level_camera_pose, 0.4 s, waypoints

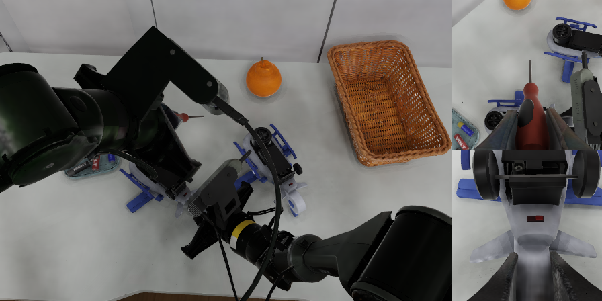R -56 697 264, -62 58 53, 65 1 76, 16. L -72 399 263, 27 80 54, 74 19 -65, 18. Camera 761, 0 88 48, 100 0 0
R486674316438558553565501576016 L482600316527580554574519435018

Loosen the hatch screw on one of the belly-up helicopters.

R486675316438558553565499576045 L490599317533577554530546416000
